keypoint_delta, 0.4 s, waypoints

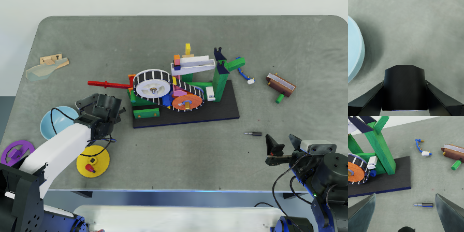R 278 649 239, -22 45 87, 95 28 10, 69. L -263 790 363, -33 80 50, 86 4 50, 46. Camera 851, -1 90 43, 100 1 0

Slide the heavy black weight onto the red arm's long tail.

R500500500496499500504501501 L456458507501501486576504543
